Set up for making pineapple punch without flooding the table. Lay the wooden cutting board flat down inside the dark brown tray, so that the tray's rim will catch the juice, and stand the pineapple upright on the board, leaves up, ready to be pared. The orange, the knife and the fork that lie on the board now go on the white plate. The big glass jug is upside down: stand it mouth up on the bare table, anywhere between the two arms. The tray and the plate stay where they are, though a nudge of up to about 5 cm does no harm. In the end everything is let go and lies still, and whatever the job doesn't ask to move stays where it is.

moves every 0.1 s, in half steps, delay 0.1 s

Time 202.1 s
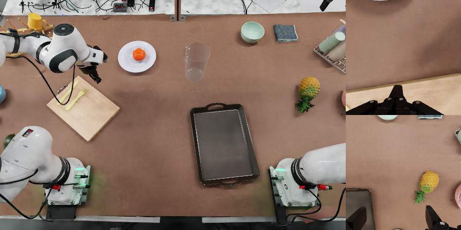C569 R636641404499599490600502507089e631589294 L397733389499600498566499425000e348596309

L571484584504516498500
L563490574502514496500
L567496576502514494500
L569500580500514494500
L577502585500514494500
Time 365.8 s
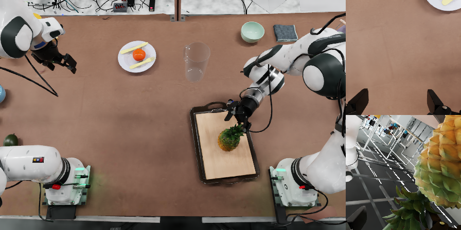C569 R552707313440480423555559441089e607612328 L383681371500600499598500482089e372589254

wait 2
L528508490494492496500
L556516478488486490500
L560516478488486490500
L578520471482482486500
L588524469480480484500
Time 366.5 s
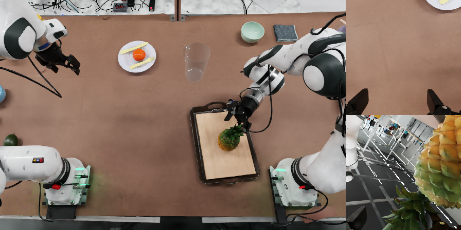C569 R552707313439480423555559441089e607612328 L387682368502600497599498487089e372589254

L598528467476476482500
L582526475478482484500
L584526475476482484500
L588526473476480482500
L600526469474476480500
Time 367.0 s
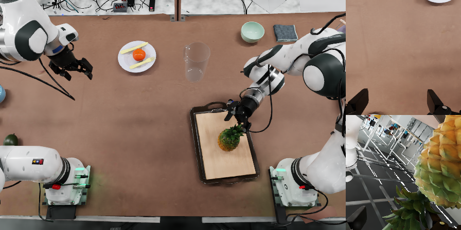C569 R552707313439480423555559441089e607612328 L401686363511599489599489499089e372588256

L584522475478480484500
L586522475476480484500
L590524473476480482500
L600526469474478480500
L584522473476482484500
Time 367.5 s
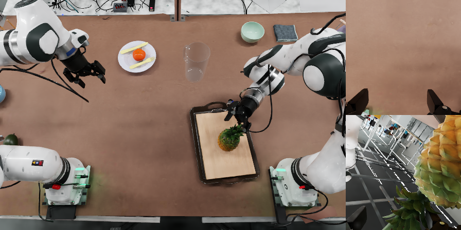C569 R552707313439480423555559441089e607612328 L415689358522596481597480513089e372587260

L586524473476480484500
L592524473476478484500
L602526471476476482500
L584524477480482484500
L586526479480480484500
